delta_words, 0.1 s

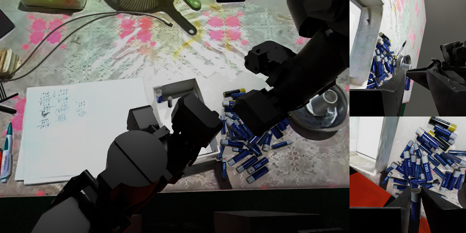R 166 434 156, -18 97 -15, 81 24 54, 11. L 58 393 130, 68 36 64, 26 -93 24, 28. Camera 545, 0 94 33, 100 0 0

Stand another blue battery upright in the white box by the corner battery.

R left 10 up 9 away 9 tipnear 8 cw 25 tipright 1 close 5 L right 8 up 1 near 4 cw 2 close 1
